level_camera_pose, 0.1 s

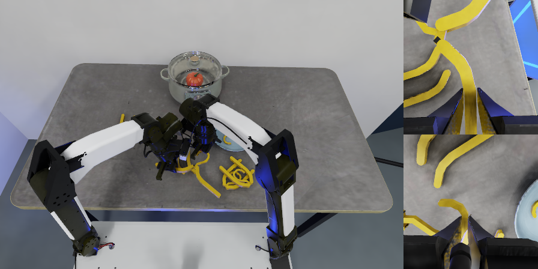R 26 744 447, 4 100 0, 51 -2 86, 5. L -80 749 378, 26 96 -9, -26 -2 -96, 12. Camera 852, 1 82 57, 100 -2 0
R506686362504600500551498586005 L480687344526596491474498404012

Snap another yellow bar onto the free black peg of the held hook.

R505686361501600499551500586000 L481687345528596493474501404000
